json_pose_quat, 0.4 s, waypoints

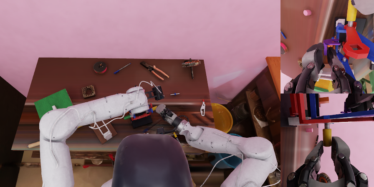R 483 -103 110, 65 76 -5, 6 1 100, 16. L 496 -7 165, 37 -9 -92, -90 -29 -34, 6. Camera 78 14 1111, 45 -2 -90, -1 -100 1
{"right": {"position": [0.483, -0.103, 0.110], "rotation": [0.226, 0.262, 0.675, 0.652], "gripper": 0.016}, "left": {"position": [0.496, -0.007, 0.165], "rotation": [0.079, -0.782, 0.591, -0.180], "gripper": 0.006}}

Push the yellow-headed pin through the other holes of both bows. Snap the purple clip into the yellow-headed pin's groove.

{"right": {"position": [0.479, -0.099, 0.111], "rotation": [0.248, 0.275, 0.676, 0.637], "gripper": 0.000}, "left": {"rotation": [0.078, -0.783, 0.591, -0.179], "gripper": 0.000}}
